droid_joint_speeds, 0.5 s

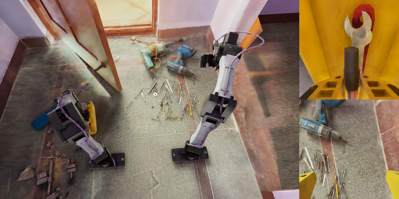R joints -23 108 117 -70 -8 -13, 420 -385 262, 48 -6 -87, -15 -99 -1, 94. L joints 29 101 61 -58 -3 18, 228 365 36, -14 -2 -99, 18 -98 -1, 17. Camera -142 -7 964, 47 -3 -88, -8 -100 -1

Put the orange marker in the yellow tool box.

[0.00, 0.00, 0.00, 0.00, 0.00, 0.00, 0.00, 0.00, 0.02, 0.08, 0.02, 0.08, 0.02, 1.00]
